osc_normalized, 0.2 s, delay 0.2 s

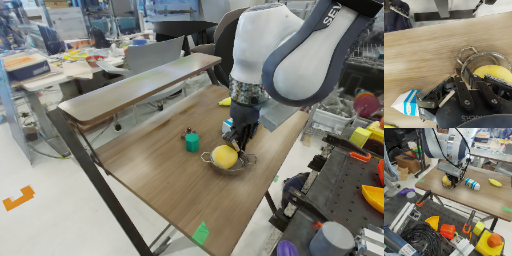R 519 81 21, 0 0 -100, -2 100 0, 17. Camera 306 467 401, 58 -57 -58, -69 -72 1

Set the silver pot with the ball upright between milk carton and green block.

[-0.003, 0.000, 0.007, 0.000, 0.000, 0.000, 0.61]
